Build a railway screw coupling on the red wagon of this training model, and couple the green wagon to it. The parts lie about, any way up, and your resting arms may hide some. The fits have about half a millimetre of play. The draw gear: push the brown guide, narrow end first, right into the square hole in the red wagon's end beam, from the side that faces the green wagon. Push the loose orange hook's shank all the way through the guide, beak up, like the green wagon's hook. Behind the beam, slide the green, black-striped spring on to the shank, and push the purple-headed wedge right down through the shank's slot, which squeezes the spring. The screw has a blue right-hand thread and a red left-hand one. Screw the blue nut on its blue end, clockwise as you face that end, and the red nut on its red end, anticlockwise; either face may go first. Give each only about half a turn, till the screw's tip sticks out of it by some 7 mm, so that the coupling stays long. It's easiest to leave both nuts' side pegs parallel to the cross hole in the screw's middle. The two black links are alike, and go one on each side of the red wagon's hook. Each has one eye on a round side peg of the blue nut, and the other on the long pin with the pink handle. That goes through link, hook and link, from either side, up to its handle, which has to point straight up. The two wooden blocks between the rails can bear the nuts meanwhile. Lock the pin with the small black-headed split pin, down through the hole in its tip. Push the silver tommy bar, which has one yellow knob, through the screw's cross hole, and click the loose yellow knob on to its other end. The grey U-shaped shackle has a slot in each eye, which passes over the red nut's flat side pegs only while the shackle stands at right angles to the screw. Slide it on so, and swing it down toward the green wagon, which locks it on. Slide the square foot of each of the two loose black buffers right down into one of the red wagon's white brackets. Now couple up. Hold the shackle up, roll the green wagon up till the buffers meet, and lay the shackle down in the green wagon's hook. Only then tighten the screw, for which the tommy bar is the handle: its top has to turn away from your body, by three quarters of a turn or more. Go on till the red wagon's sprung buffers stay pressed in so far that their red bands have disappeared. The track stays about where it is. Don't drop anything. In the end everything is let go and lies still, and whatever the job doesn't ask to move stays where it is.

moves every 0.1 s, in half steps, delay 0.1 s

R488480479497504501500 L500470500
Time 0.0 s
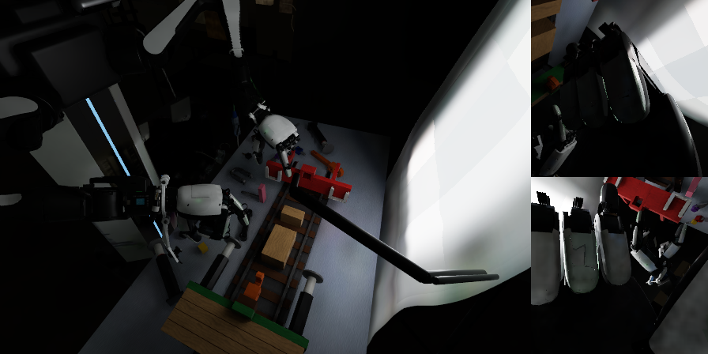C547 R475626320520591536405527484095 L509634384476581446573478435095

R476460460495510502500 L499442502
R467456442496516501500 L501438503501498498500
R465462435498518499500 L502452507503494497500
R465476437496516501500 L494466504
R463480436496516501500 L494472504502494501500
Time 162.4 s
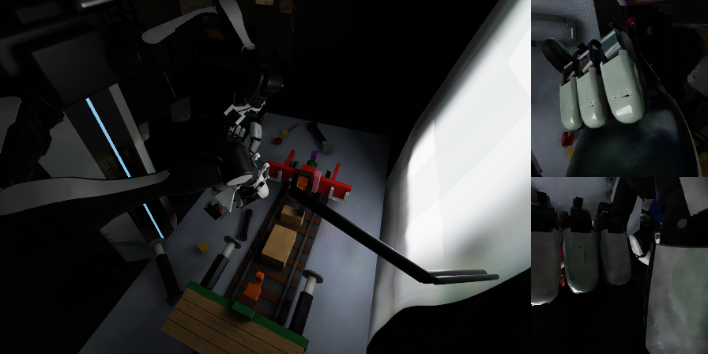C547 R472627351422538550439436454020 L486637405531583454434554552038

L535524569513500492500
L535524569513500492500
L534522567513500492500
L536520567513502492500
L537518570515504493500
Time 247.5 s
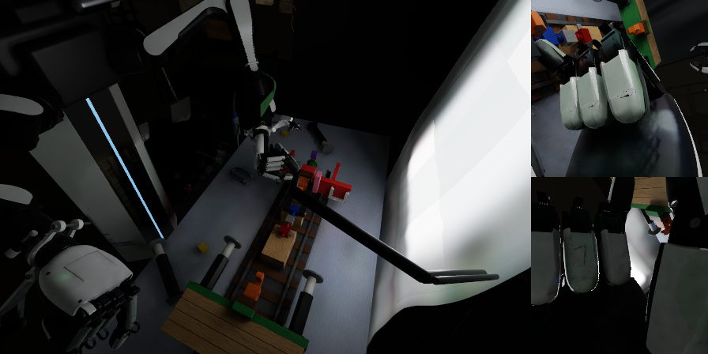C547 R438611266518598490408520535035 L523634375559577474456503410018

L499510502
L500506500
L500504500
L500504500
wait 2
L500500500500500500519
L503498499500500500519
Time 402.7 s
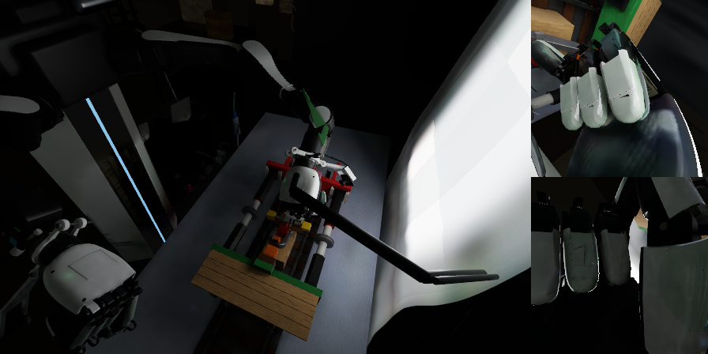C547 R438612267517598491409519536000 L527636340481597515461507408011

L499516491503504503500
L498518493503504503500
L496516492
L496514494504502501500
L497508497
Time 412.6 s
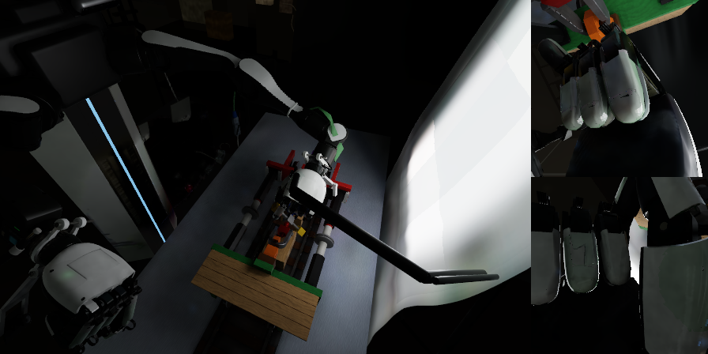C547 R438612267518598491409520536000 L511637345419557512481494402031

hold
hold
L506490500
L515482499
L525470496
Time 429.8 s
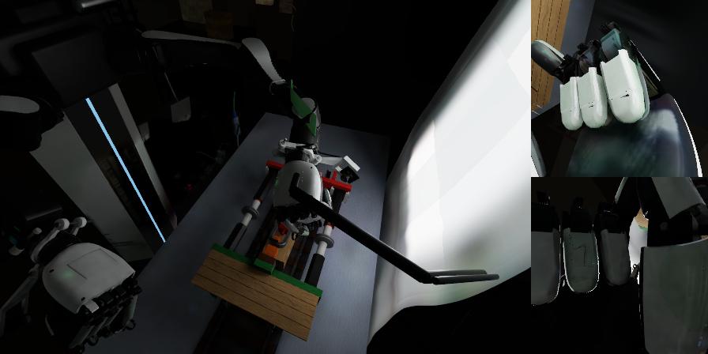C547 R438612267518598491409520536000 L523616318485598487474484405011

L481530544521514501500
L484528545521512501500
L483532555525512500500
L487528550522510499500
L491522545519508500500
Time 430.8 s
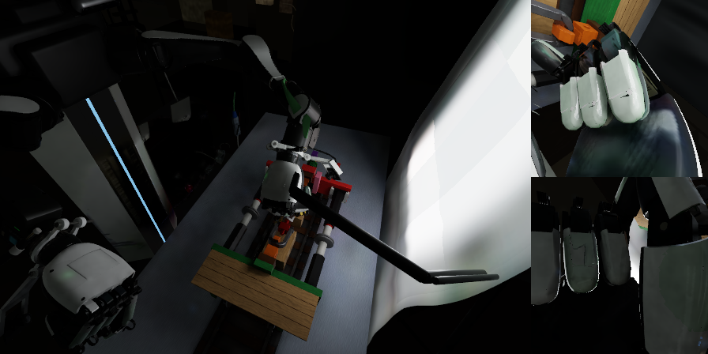C547 R438612267518598491409520536000 L517627339485596522461514409010

L501510511506502500500
L503512510
L505514510506502502500
L506514508506502500500
L506514508506502500500
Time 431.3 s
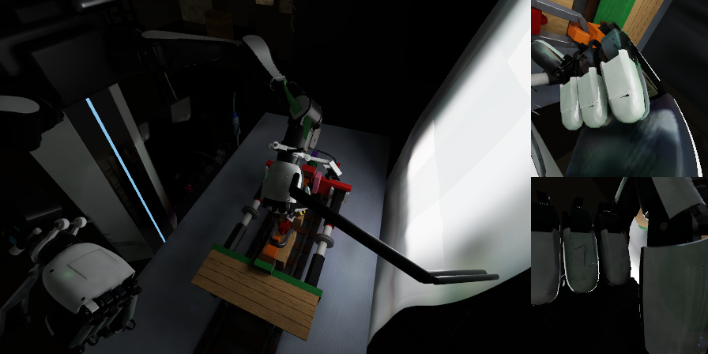C547 R438612267518598491409520536000 L518629342485595526460518410010

L502514505
L501510503
L501504503
hold
hold
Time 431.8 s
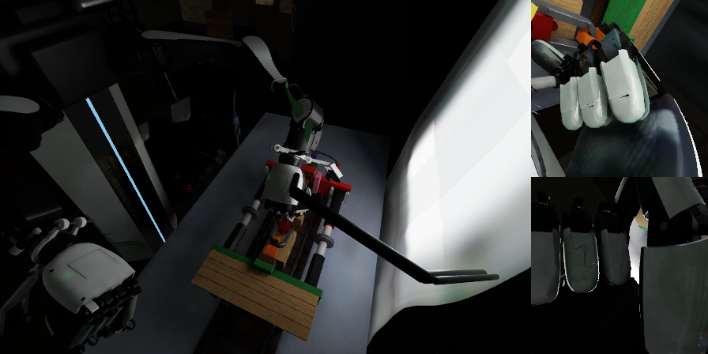C547 R438612267518598491409520536000 L519631343485595528459520411010

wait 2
L510512497502500501500
L519522494
L524530491
L523530489
L523530489
L526532492
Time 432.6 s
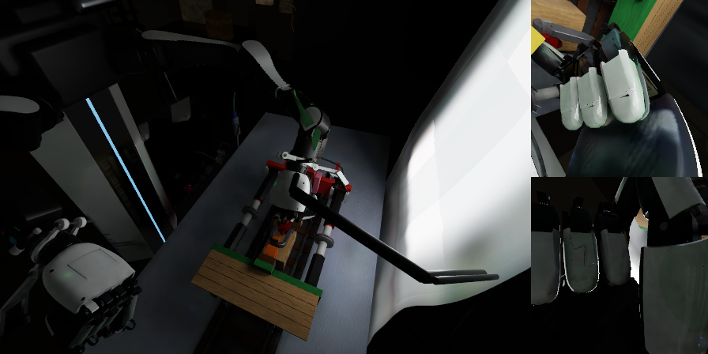C547 R438612267518598491409520536000 L523636341484595528458519411010

L528538497
L532540498
L530548498502496494500
L530554498503496491500
L528560499504496489500
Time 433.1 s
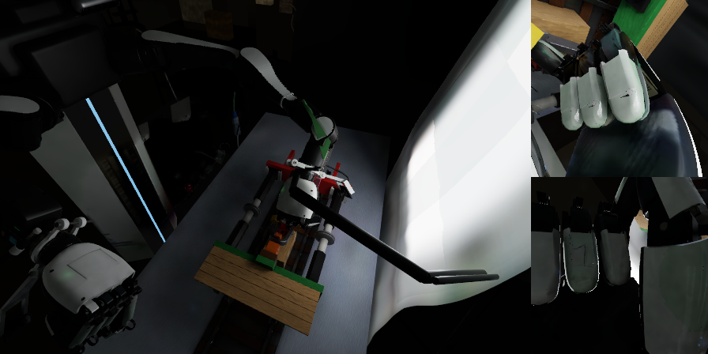C547 R438612267518598491409520536000 L526642340481594528457518411010

L516554501504498495500
L515544501503498492500
L515536501503498491500
L514520503504498489500
L512506502504498489500
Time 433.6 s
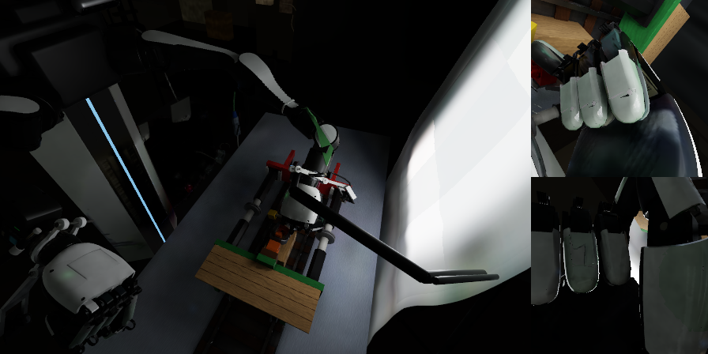C547 R438612267518598491409520536000 L528645340480594527458516411010

L516486503504498489500
L514468503503498492500
L513474500
L511492504
L508504507
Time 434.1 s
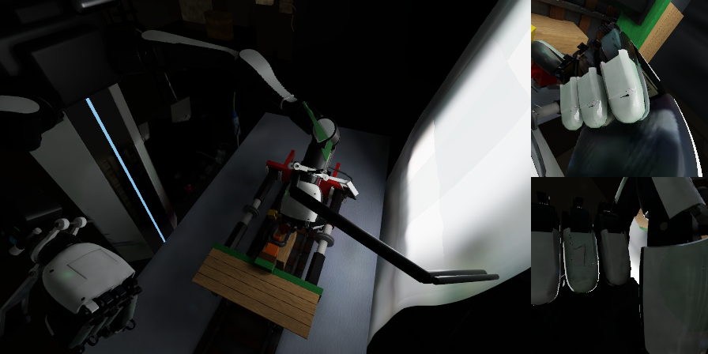C547 R438612267518598491409520536000 L528641339483594528459519411010

L506504506
L506504506
L506504506
L504504506
L505504504
L505502504
L505502504
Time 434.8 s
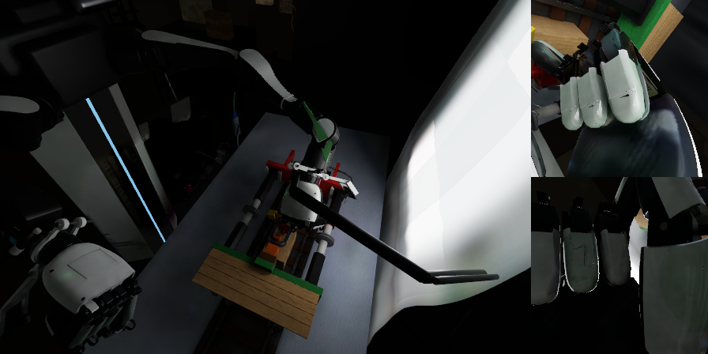C547 R438612267518598491409520536000 L529641339484595528459520411010

L503502503
L503502503
L503502503
L503502503
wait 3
L502474501500500500528
L502446501500500500528
L486416504491502497521
L466400501480504497513
L433426509477506500509
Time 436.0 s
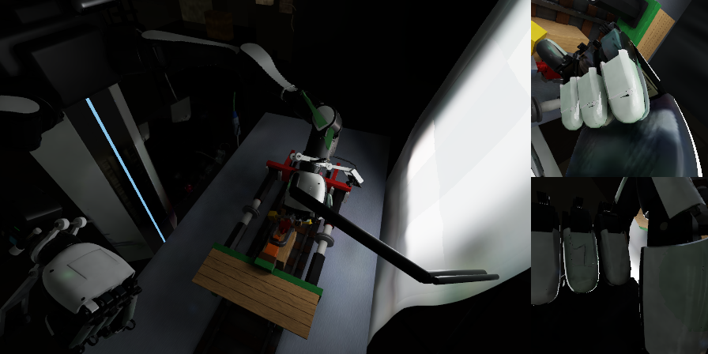C547 R438612267518598491409520536000 L531632342488595528462522410028

L416460516478506501506
L416484522485506501505
L420504523485506501505
L421518519483506500505
L423526520486504504505
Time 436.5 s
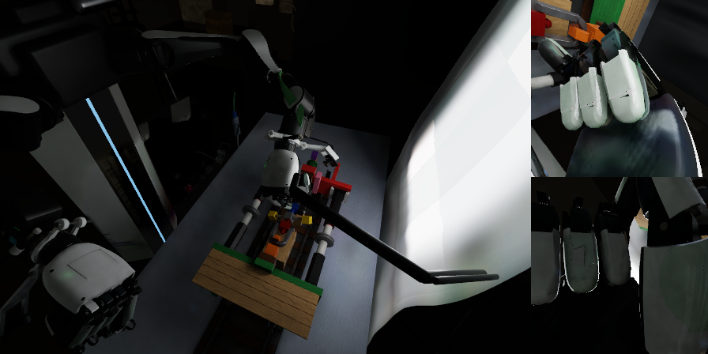C547 R438612267518598491409520536000 L516628347494599513461510409031

L433534515488504504500
L447538507488504504500
L456540504492502506500
L461532501493500508500
L466516495493500508500
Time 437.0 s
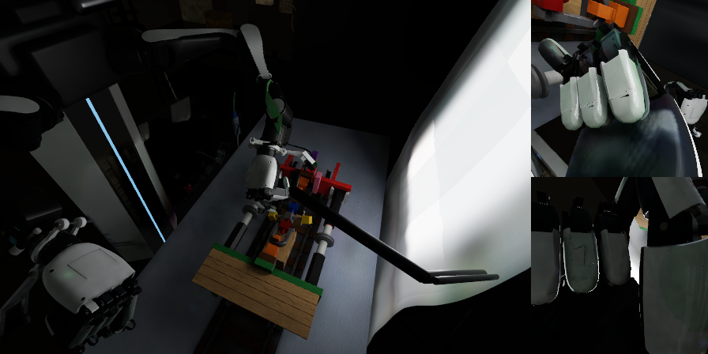C547 R438612267518598491409520536000 L509638351497600506459504409032

L473512493495502509500
L479512488495502507500
L481512489497502508500
L481510487497502508500
L480510485495502509500
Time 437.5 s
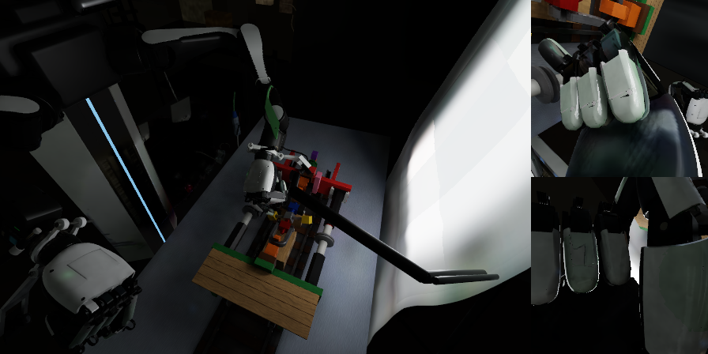C547 R438612267518598491409520536000 L509642351498600505459503409032

L478510484495502509500
L479510486497500509500
L479504486497502508500
L479498486497502508500
L477494486497502508500
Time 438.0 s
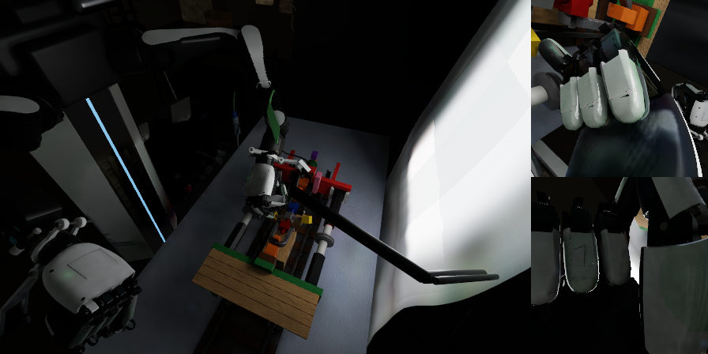C547 R438612267518598491409520536000 L509645351498600504459503409032

L477492486497502508500
L477492486495502509500
L478492484495502509500
L484496490498500506500
L489496494
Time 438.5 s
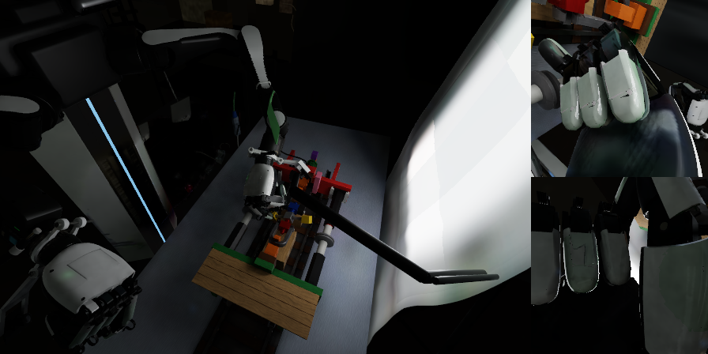C547 R438612267518598491409520536000 L507645350495600503459501409032

L493496495
L497498497
hold
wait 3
L503510499
L505518498
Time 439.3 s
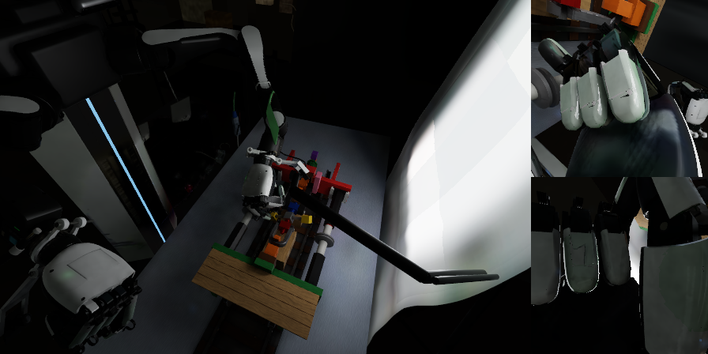C547 R438612267518598491409520536000 L506645349494600502459500409032

L505522498
L504514499
L503512499
L503514499
L504516499
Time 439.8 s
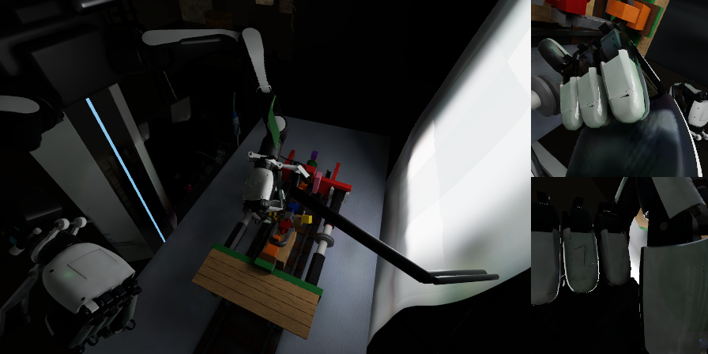C547 R438612267518598491409520536000 L507648349494600502459500409032

L506516500
L504512499
L502508501500500500467
L502504501500502500467
L502502501500500500481
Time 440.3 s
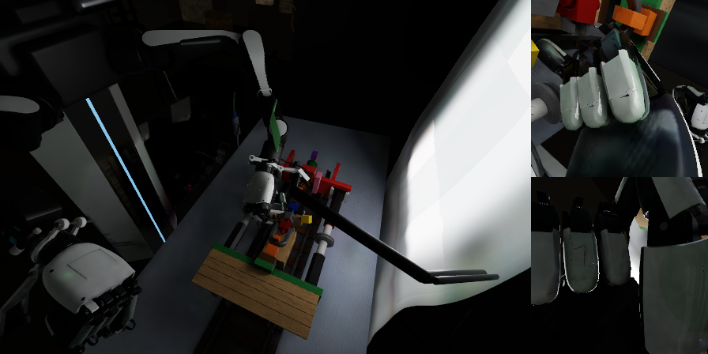C547 R438612267518598491409520536000 L507651348495600502459500409020

L502502501500500500486
L500502500502500501486
L500502500502500501486
hold
hold
